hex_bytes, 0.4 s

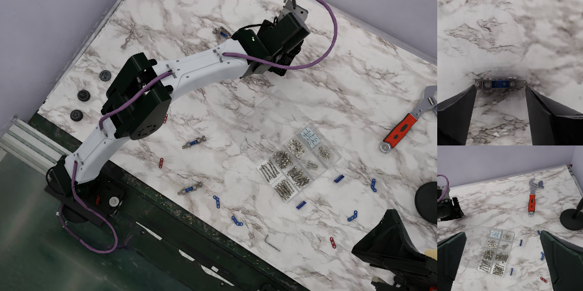R 249 367 -47, 54 17 82, 81 17 -57, 87. L 144 735 388, 34 74 58, 85 1 -52, 57. Camera 770, -1 98 19, 100 1 0

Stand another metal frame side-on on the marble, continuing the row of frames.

6D66FA8238A07747820008C57B66BD7F97AA7F2558
